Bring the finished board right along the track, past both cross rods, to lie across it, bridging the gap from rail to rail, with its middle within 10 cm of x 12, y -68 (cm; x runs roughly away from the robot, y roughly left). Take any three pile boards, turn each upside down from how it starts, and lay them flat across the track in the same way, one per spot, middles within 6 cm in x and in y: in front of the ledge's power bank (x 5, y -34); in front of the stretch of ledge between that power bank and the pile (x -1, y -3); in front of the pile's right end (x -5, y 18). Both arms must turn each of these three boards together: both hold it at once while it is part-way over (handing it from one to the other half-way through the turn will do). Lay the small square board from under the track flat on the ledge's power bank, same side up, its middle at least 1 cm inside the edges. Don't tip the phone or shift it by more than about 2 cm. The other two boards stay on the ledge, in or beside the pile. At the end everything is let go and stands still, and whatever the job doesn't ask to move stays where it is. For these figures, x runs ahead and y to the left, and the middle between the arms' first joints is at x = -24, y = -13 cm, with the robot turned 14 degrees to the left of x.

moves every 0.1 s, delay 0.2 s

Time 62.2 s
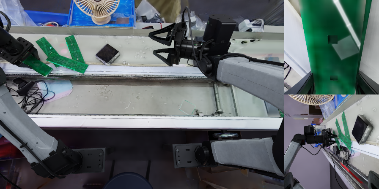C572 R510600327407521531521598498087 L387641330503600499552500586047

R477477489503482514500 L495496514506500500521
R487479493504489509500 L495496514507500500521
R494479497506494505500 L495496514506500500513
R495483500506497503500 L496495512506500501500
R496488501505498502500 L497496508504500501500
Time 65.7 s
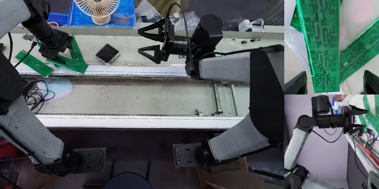C572 R500593323400501509501600499087 L427631333504600505536494593064

L503490496
L503490496
L503491495
L501494495
L500498495
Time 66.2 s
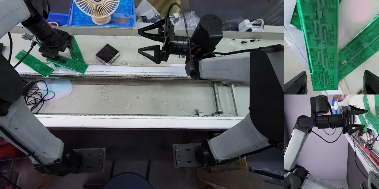C572 R500593323400501509501600499087 L427630333504600506535493594064

L499502496
L499503497
L499502498
L499502499
hold
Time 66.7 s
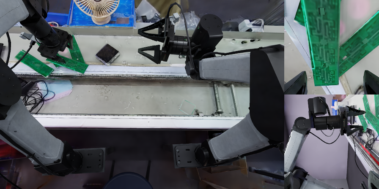C572 R500593323400501509501600499087 L427628332503600507534493594064

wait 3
L501509495
L502517490
L502521491
L500515499503501501500
L498505508506501502500
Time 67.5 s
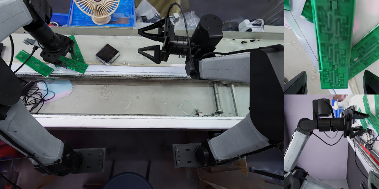C572 R500593323400501509501600499087 L428633327504600501534497594064

L498504511506500502500
L498505510505500501500
L499506509505500501500
L500504508504501500500
L500506507503501500500
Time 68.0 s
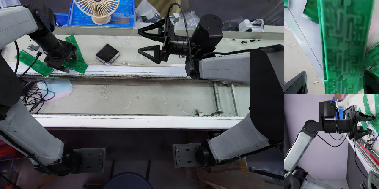C572 R500593323400501509501600499087 L428638326503600502534497594064

L500506508503501500500
L500509506
L500512505
L500510504
L500508505
